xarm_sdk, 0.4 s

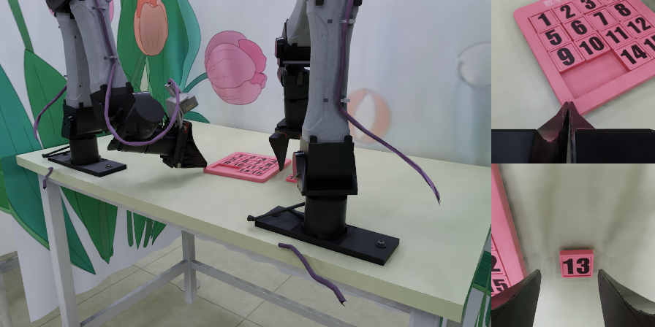R 204 -143 30, 16 0 -99, 12 -99 2, 50. L 121 46 27, 91 -34 -24, -35 -93 -3, 0. Camera -529 -539 295, 78 55 -30, 58 -81 0
right.set_servo_cartesian([204.4, -142.6, 29.9, 179.0, -9.3, 6.9])
right.set_gripper_position(492)
left.set_servo_cartesian([121.0, 45.8, 27.2, -174.0, -76.0, -26.5])
left.set_gripper_position(0)

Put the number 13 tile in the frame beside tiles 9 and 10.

right.set_servo_cartesian([195.9, -158.4, 14.4, 179.9, -7.5, 8.9])
right.set_gripper_position(491)
left.set_servo_cartesian([109.4, 47.5, -0.1, -171.0, -68.7, -34.3])
